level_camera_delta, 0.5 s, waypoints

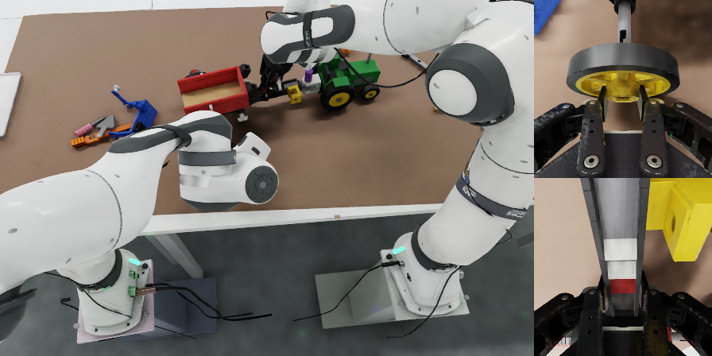R -7 845 696, -33 94 -9, 25 0 -97, 33. L -127 849 471, -35 75 56, 93 23 28, 35. Camera 914, 0 90 44, 100 0 0

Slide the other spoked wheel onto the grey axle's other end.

R500500500500500500467 L499500508499501501465
